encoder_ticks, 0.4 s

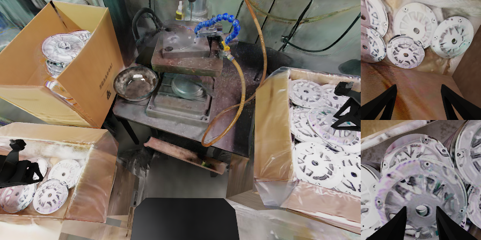R joints -14 63 16 -80 -58 57 69, 465 -453 241, 13 19 -97, 82 -57 0, 40. L joints -22 -55 1 84 58 3 -68, 314 534 101, -5 2 -100, 16 -99 -2, 63. Torso joints 33. Base. Camera 218 25 668, 51 0 -86, 1 -100 0
1886,2767,2229,1135,1389,2696,2836,40,1800,1418,2058,3003,2705,2087,1271,63,33,0,0,2048

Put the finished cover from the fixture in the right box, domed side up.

1878,2772,2250,1143,1387,2692,2825,0,1871,1435,1995,2868,2683,2030,1284,64,33,0,0,2048
